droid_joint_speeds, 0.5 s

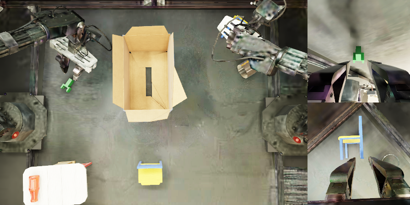R joints -37 1 31 -36 64 109, 280 -281 105, 41 -34 -85, -62 -78 1, 27. L joints 46 16 24 -5 82 -9, 166 284 54, -45 31 -84, -55 -84 -2, 31. Camera -11 -10 848, 10 1 -99, 1 -100 -1

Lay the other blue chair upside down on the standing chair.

[-0.01, 0.00, 0.01, -0.01, -0.02, 0.00, 0.47, 0.00, 0.00, 0.00, 0.00, 0.00, 0.00, 0.38]
